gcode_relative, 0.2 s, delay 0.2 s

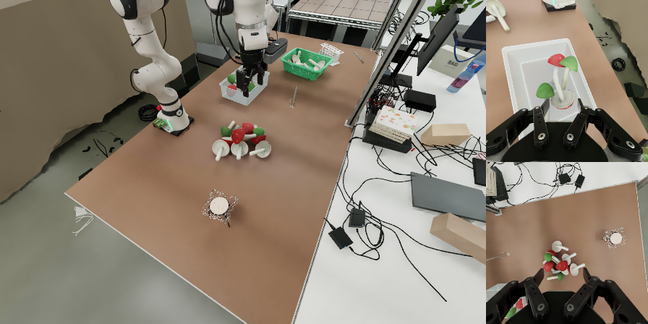R 566 -574 456, 5 2 -100, -15 -99 -3, 88. L 199 89 176, -33 -31 -89, -90 39 20, 67. Camera 851 -1144 874, -31 51 -80, 87 48 -2

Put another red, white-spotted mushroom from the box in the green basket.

T2 G91 G1 X-3.1 Y-17.0 Z-20.7 A0.3 B-0.4 C-1.3 S56.3
